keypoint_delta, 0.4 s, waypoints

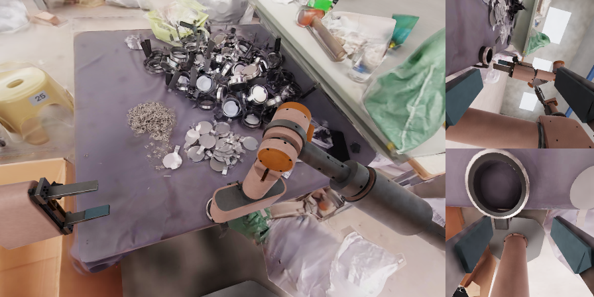R 98 513 138, -1 100 0, 94 1 34, 61. L -196 418 131, 95 7 31, -1 -97 25, 76. Camera 575, 11 83 54, 99 -13 0

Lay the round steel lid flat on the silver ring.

R571515564491501497514499505 L500500500501504499500496501
